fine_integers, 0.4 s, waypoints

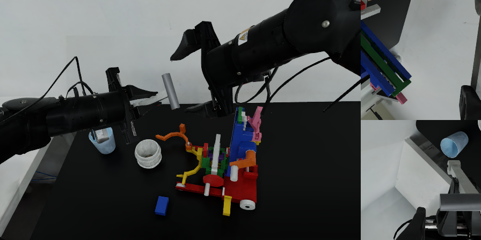R 336 23 389, 41 65 -64, -70 -23 -68, 87. L 367 95 327, 59 -73 -34, 70 25 67, 14. Camera 20 25 635, 68 3 -73, -1 -100 -4
33585,2299,38947,-19591,11437,-410,8678,36680,9510,32689,14341,12762,-694,1388

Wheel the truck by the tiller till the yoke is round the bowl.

34971,4998,35938,-19752,11385,-307,8761,36751,9498,32528,14331,12808,-745,0
